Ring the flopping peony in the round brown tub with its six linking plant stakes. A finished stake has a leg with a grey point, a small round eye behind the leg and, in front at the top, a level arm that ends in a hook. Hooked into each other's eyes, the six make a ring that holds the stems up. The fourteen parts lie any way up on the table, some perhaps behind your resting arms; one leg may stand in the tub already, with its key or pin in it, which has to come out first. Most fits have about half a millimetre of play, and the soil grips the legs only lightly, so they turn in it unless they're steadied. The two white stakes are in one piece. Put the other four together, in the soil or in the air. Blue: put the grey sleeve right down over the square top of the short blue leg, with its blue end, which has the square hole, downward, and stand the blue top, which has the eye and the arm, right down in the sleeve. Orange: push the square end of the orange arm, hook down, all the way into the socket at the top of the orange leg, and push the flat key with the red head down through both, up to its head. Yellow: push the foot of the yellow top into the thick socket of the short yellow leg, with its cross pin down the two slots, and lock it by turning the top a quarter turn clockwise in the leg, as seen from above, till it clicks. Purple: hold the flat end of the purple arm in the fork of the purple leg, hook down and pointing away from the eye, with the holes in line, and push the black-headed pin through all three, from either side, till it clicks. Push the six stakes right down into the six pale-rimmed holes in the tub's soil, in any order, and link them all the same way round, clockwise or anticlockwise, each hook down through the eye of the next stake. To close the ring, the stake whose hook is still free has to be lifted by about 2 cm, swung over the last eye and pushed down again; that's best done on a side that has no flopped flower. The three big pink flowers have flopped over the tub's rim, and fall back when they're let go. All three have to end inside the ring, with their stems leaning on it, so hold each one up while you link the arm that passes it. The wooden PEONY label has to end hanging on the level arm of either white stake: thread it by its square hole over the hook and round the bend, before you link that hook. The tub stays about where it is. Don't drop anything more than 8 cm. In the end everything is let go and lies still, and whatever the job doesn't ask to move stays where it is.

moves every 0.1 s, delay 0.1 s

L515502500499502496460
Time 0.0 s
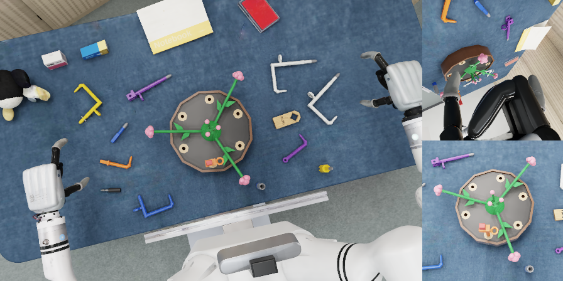C585 R595691305435573523483457589100e636618235 L415699253555561556465456583099e406631172

L530505500498504491460
L537507500497505489460
L524504500498503493475
L524504500498503493492
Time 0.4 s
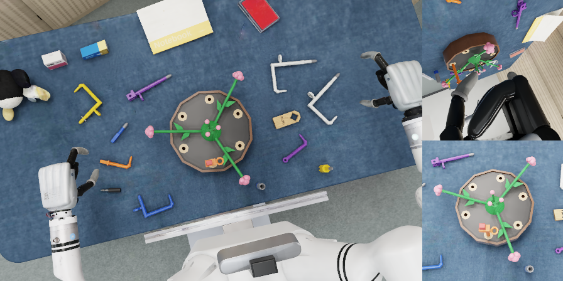C585 R595691305435573523483457589100e636618235 L425700253564556552464462585038e406632172

L531505499498504490500
L538506499498505489500
L524504500498503493500
L524504500498503493500
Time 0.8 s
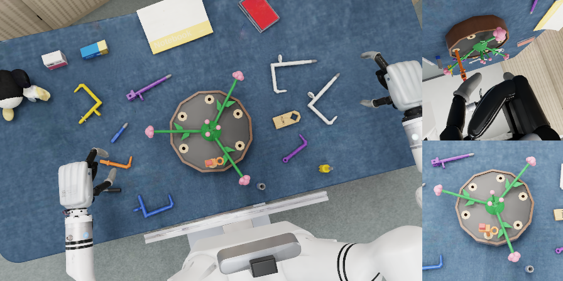C585 R595691305435573523483457589100e636618235 L437702253573549547464468588032e406634173

L530505500498504491500
L538506499497505489500
L524504499498503493500
L524504500498503493500
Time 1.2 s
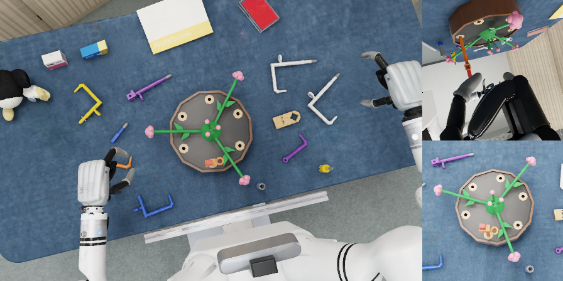C585 R595691305435573523483457589100e636618235 L448704253581541542465475591032e407638175

L531505500498504491500
L538506499498505489500
L523504499498503493500
L523503500498503493500
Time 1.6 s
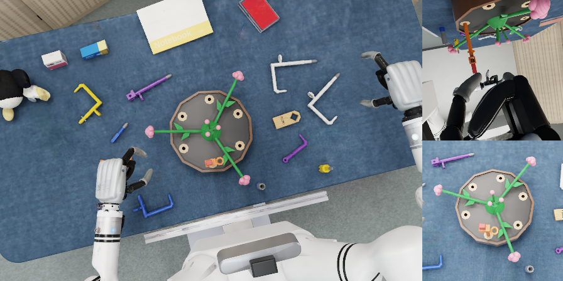C585 R595691305435573523483457589100e636618235 L460706253587532537467482593032e408643177

L530505500498503490500
L538506499497505489500
L523504499498503494500
L522504500498503493500
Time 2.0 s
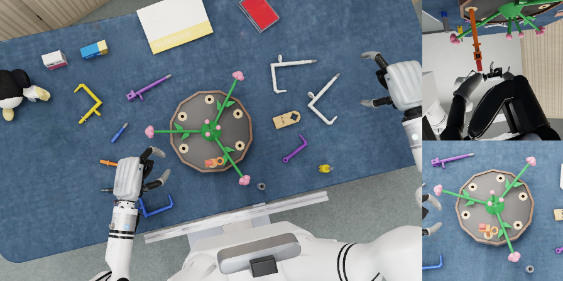C585 R595691305435573523483457589100e636618235 L471707253592522532470488595032e409649179

L530505500498504491500
L534506499498504491500
L523504499498502493500
L518503499498502494500
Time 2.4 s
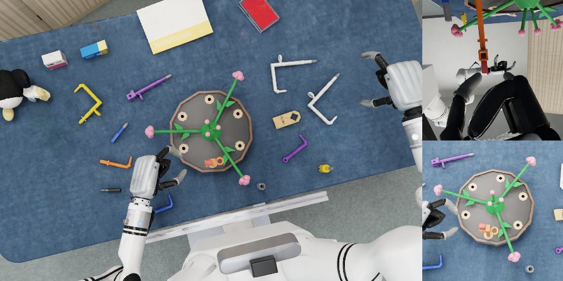C585 R595691305435573523483457589100e636618235 L482709253595512528473494596032e412654182

L517503500499503495500
L517504499499503495500
L514503499499502496500
L512502499499502497500
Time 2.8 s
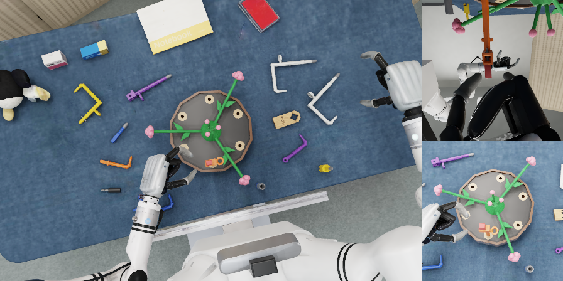C585 R595691305435573523483457589100e636618235 L488710253597505525476497597032e414658184

L510502500
L508502500499501498500
L508501500
L507502500500501498500
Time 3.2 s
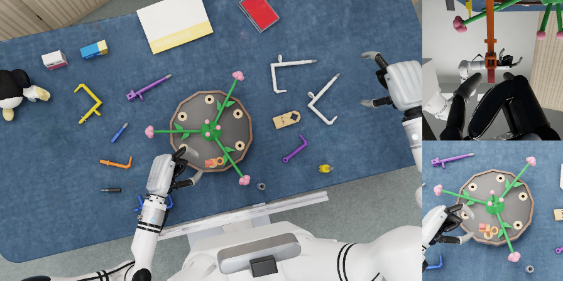C585 R595691305435573523483457589100e636618235 L492711253597503523477499597032e415660185

L508501500500501497500
L505501500
L502500500
hold
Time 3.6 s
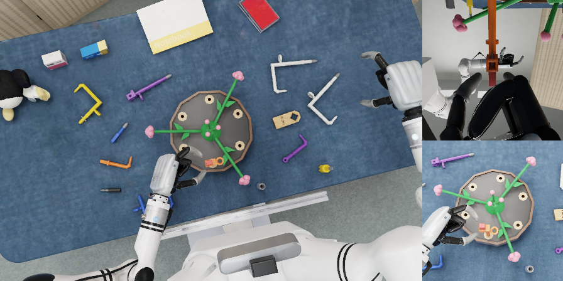C585 R595691305435573523483457589100e636618235 L494711253598500522478500598032e416661185

hold
L503502500
L505504501
L504503500
L504503501
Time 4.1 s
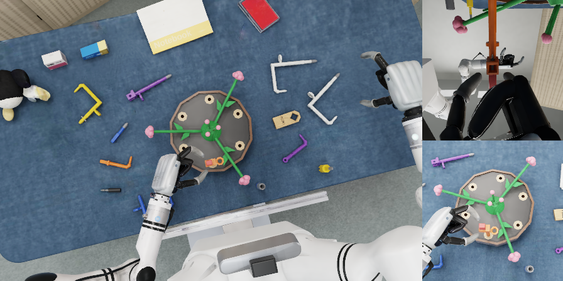C585 R595691305435573523483457589100e636618235 L495712253598500522478500598032e417662185

L505504501
L504502501
L504503501
L505504501499499501500
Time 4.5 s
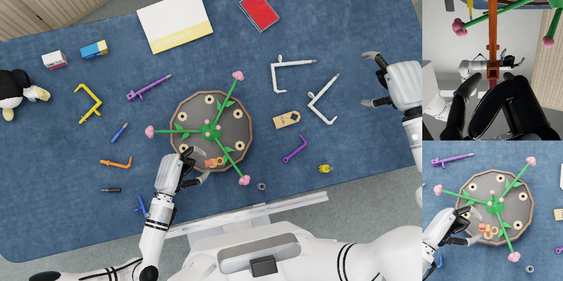C585 R595691305435573523483457589100e636618235 L497713253598500522478500598032e418664185

L503503501
L504501501
L505503501
L503503501
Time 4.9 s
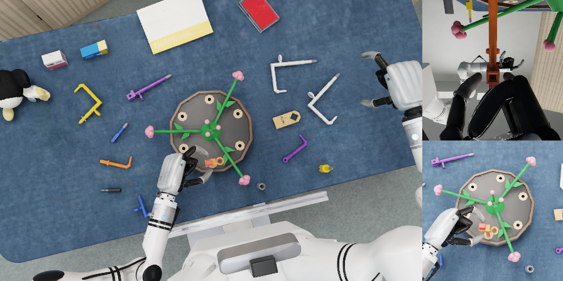C585 R595691305435573523483457589100e636618235 L499714253597501522478500597032e419665185

L502503501
L503502501
L503502501
L502502501
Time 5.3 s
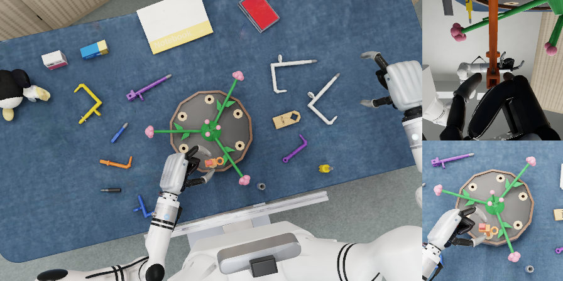C585 R595691305435573523483457589100e636618235 L500715254597501522478500597032e420667186

L501502501
hold
hold
hold
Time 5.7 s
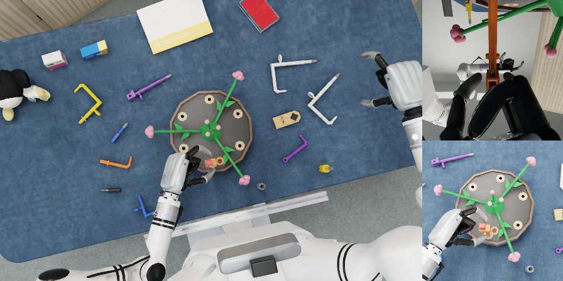C585 R595691305435573523483457589100e636618235 L500715254597501523477501597032e421667186

hold
L500500500500500500469
L500500500500500500469
L500500500500500500488
L500500500500500500488
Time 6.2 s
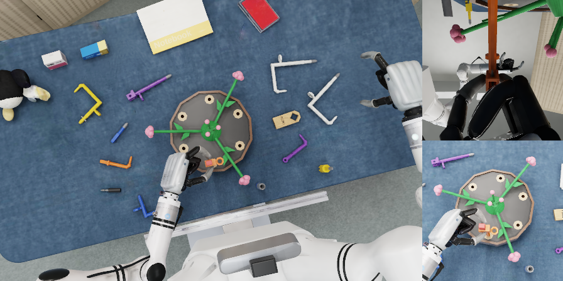C585 R595691305435573523483457589100e636618235 L500715254597501523477501597017e421667186

L500500500500500500488
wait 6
L501499500
L501499500
L500498501
L500497500
L500496500
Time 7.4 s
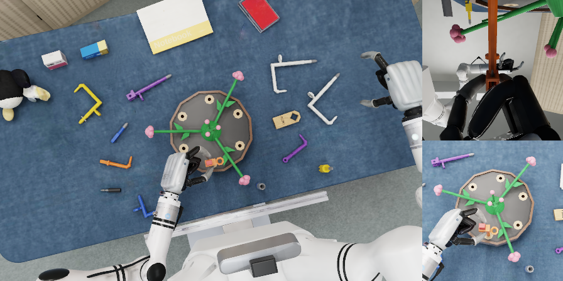C585 R595691305435573523483457589100e636618235 L500715254597501523477501597017e421667186

L500496500
L500494500
L501492500
L500494500
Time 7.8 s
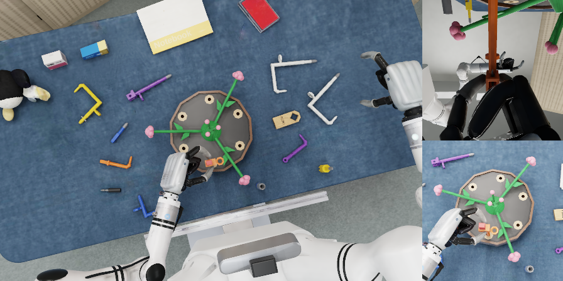C585 R595691305435573523483457589100e636618235 L500714254597501523477501597017e420667186

L500493500
L500492500
L500493501
L500493501
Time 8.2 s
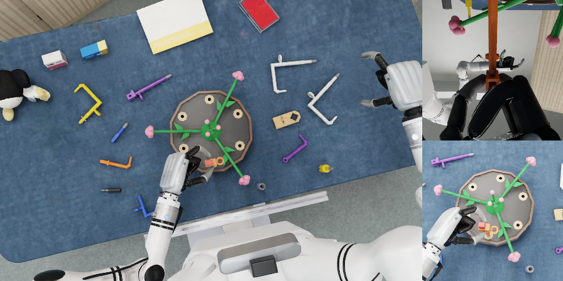C585 R595691305435573523483457589100e636618235 L500711254597501523477501597017e419666185

L500492500
L500494500
L500494500
L500492500
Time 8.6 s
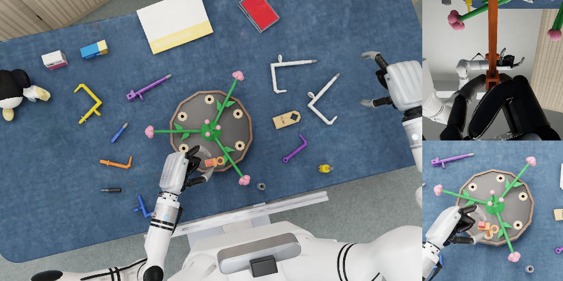C585 R595691305435573523483457589100e636618235 L500709254597501523477501597017e419665186

L500493500
L500494501
L500493501
L500493500
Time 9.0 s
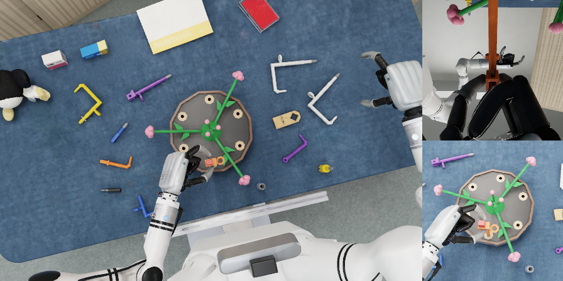C585 R595691305435573523483457589100e636618235 L501707254597501523477501597017e418664185

L500493500
L499493500
L499494501
L499494501
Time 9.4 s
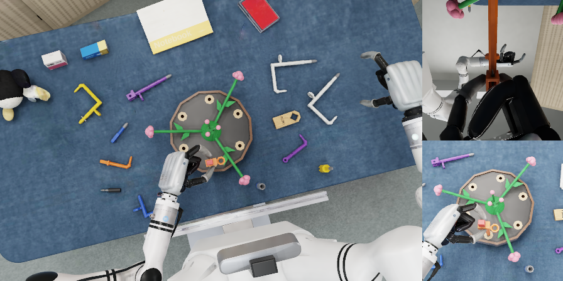C585 R595691305435573523483457589100e636618235 L501704254597501522478501597017e417663185

L499494500
L499495500
L499498501
hold
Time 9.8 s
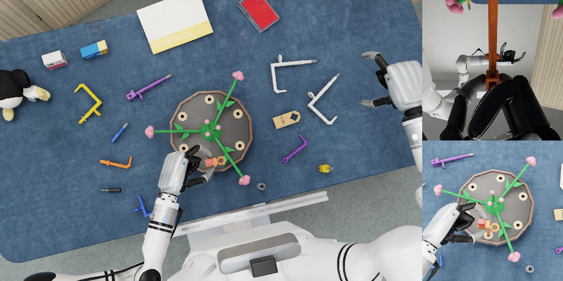C585 R595691305435573523483457589100e636618235 L501703254597501522478501597017e416662186

hold
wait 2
L494496507501504499490
L488493514501508499490
L481492522501510501490
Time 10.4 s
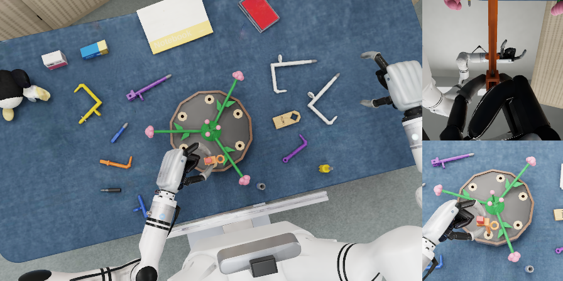C585 R595691305435573523483457589100e636618235 L499701256598498519481501598017e415658188

L480491525500511501490
L485495518501508502490
L487495518501505503490
L486494524500504501490
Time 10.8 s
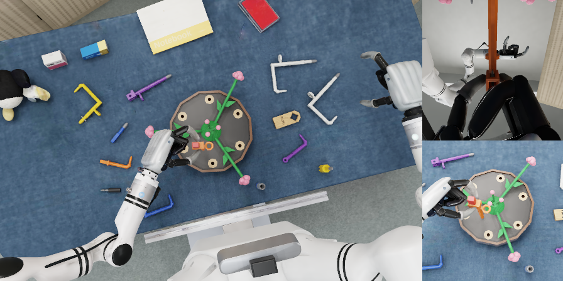C585 R595691305435573523483457589100e636618235 L492698265600498507493501600017e410644198

L485493524
L486494523500503502490
L485492526499504501490
L485493523501503502490
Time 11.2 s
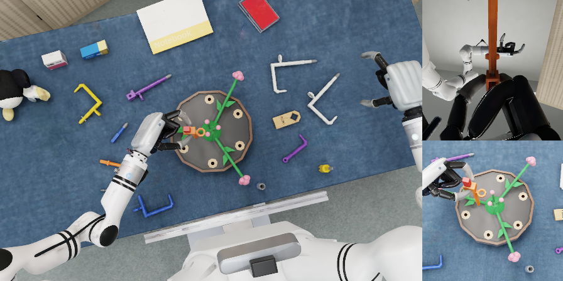C585 R595691305435573523483457589100e636618235 L486695275600498503497501600017e410636204

L486494522501503502490
L485494526500503501490
L484493527501503502490
L490506518500503502490
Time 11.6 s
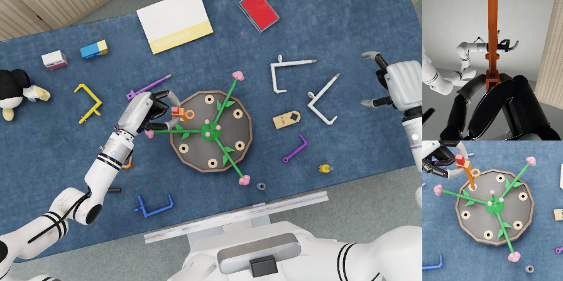C585 R595691305435573523483457589100e636618235 L480691285600498500500501600017e411630209

L494516510
L497520505
L498515505
L499508502
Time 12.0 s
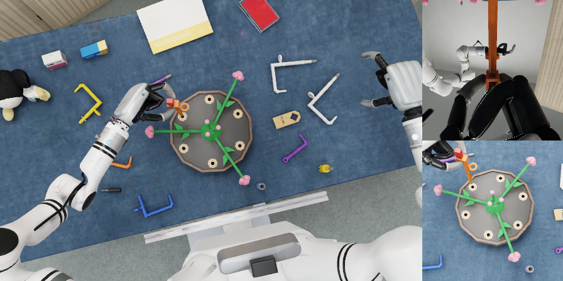C585 R595691305435573523483457589100e636618235 L477696290600500498502501600017e413632212

L500506500
L500507500
L501509499
L501509499
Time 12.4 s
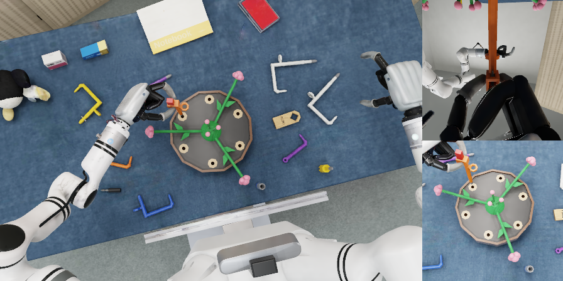C585 R595691305435573523483457589100e636618235 L476699291600500498502501600017e414635213

L500509499
L499508499
L500506499
L500504499
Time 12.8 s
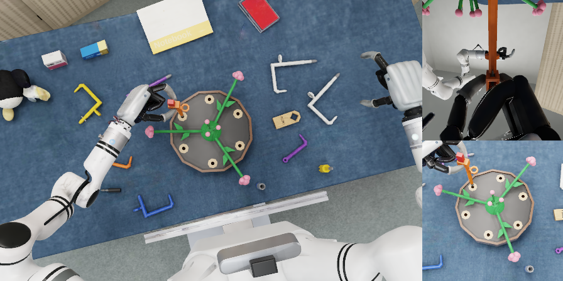C585 R595691305435573523483457589100e636618235 L477702291600500498502501600017e415638214

L500502499
hold
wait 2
L499504499
L499506499
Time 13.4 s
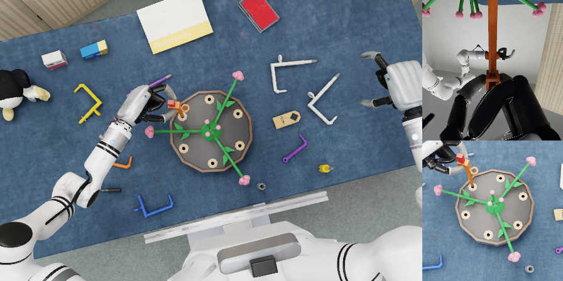C585 R595691305435573523483457589100e636618235 L476703290600500498502501600017e415639214

L500505499
L501503499
L500502499
L500503500
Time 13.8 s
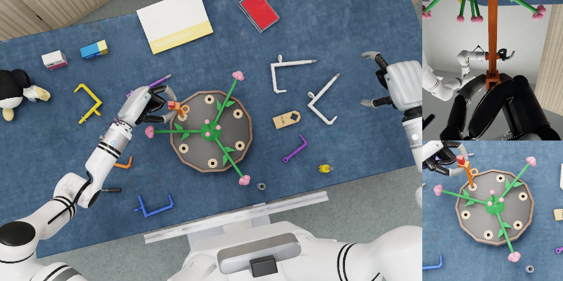C585 R595691305435573523483457589100e636618235 L476705290600500498502501600017e415640214

L500502500
L500502500
L500502500
L500503500
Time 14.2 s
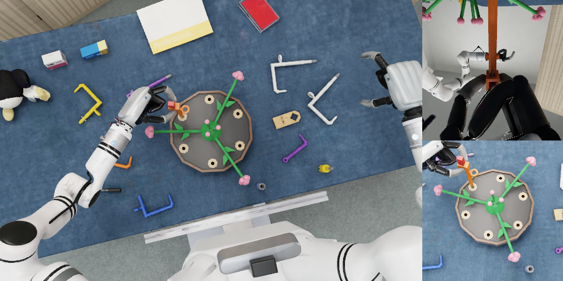C585 R595691305435573523483457589100e636618235 L476705290600500498502501600017e416641214

L501503500
L501503500
L500502500
L500502500
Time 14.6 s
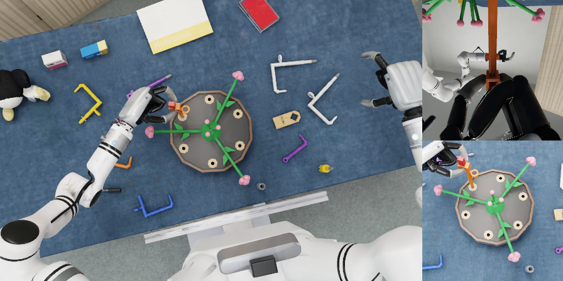C585 R595691305435573523483457589100e636618235 L476706290600500498502501600017e416642214

L500505500
L500507499
L501506499
L501506499
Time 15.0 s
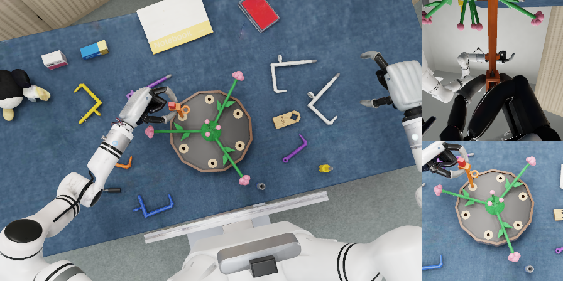C585 R595691305435573523483457589100e636618235 L476708290600500498502501600017e417643214

L500507499
L500506499
L501506499
L501508500
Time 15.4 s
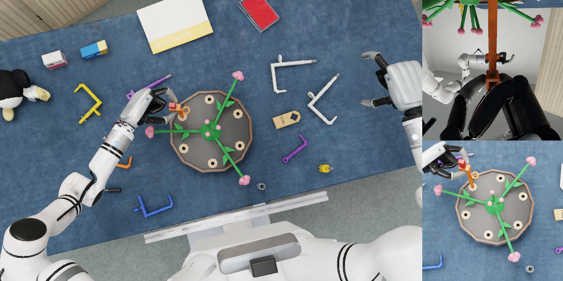C585 R595691305435573523483457589100e636618235 L476710290600500498502501600017e417645214

L500506500
L500506499
L500507499
L501507499
